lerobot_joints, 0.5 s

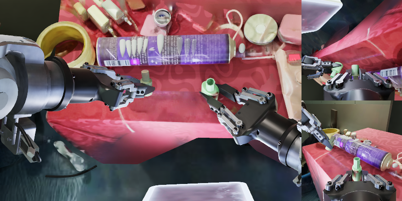R joints -47 69 4 79 13 -14 -32, 589 -20 15, 62 67 -40, 73 -68 0, 22. L joints -36 -55 111 -81 63 -8 -16, 580 82 55, 31 -58 -75, 58 74 -33, 19. Camera 299 2 704, 37 10 -93, 4 -99 -10
{"right_j1.pos": -47.4, "right_j2.pos": 69.4, "right_j3.pos": 3.8, "right_j4.pos": 78.7, "right_j5.pos": 13.3, "right_j6.pos": -14.1, "right_j7.pos": -32.2, "right_grip.pos": 24, "left_j1.pos": -35.8, "left_j2.pos": -54.9, "left_j3.pos": 111.5, "left_j4.pos": -80.6, "left_j5.pos": 62.5, "left_j6.pos": -8.3, "left_j7.pos": -16.3, "left_grip.pos": 21}

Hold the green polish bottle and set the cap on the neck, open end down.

{"right_j1.pos": -47.4, "right_j2.pos": 69.4, "right_j3.pos": 3.8, "right_j4.pos": 78.7, "right_j5.pos": 13.3, "right_j6.pos": -14.1, "right_j7.pos": -32.2, "right_grip.pos": 0, "left_j1.pos": -36.4, "left_j2.pos": -56.1, "left_j3.pos": 114.9, "left_j4.pos": -80.0, "left_j5.pos": 92.9, "left_j6.pos": 11.3, "left_j7.pos": -20.6, "left_grip.pos": 0}
